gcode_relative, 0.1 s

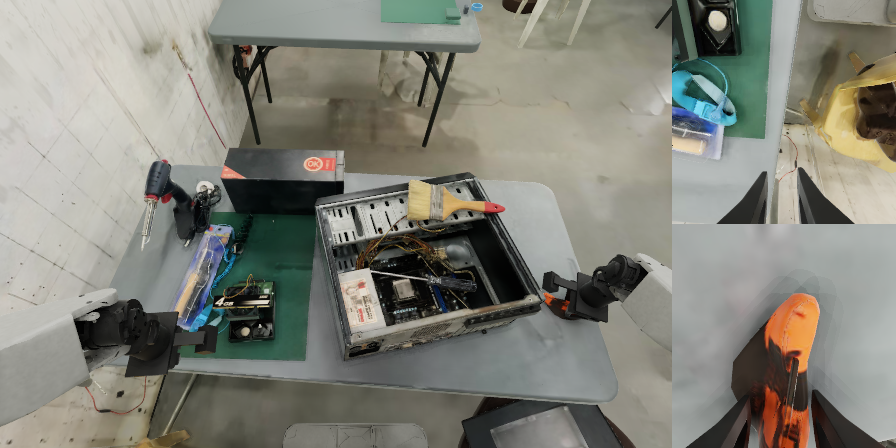R 424 -526 15, 0 -1 -100, 92 -40 1, 37. L 286 369 177, 0 1 -100, -100 -7 0, 19. Base. Head 0 58. Camera 160 59 840, 53 0 -85, 0 -100 -1

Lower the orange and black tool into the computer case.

T1 G91 G1 X0.7 Y-1.6 Z17.2 A0.1 B0.0 C-0.2 S21.2
T2 G91 G1 X0.0 Y0.0 Z0.0 A0.0 B0.0 C0.0 S19.7
